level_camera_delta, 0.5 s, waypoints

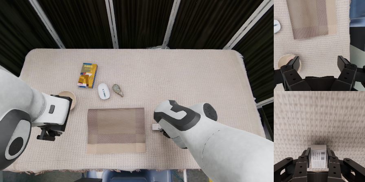R 151 812 132, -34 94 0, -1 0 -100, 28. L -255 551 105, 0 100 0, -8 0 -100, 71. Camera 842, 2 93 38, 100 -2 0

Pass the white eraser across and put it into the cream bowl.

R443419521500500500472 L586550547499496478487
